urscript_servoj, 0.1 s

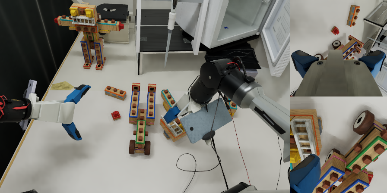R joints 21 73 -62 5 69 -50, 272 -160 136, 23 12 -97, -50 87 -1, 47. L joints 12 64 -41 -47 58 106, 278 146 150, 48 -59 -65, 72 -16 68, 47. Camera -136 -16 705, 66 -5 -75, -3 -100 5
servoj([0.3728, 1.2766, -1.0759, 0.0862, 1.2016, -0.8734]) # right
rq_move(171) # right
servoj([0.2048, 1.1201, -0.7104, -0.8251, 1.0039, 1.8419]) # left
rq_move(172) # left

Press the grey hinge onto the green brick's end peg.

servoj([0.3721, 1.2751, -1.0781, 0.0976, 1.2061, -0.8776]) # right
rq_move(169) # right
rq_move(170) # left
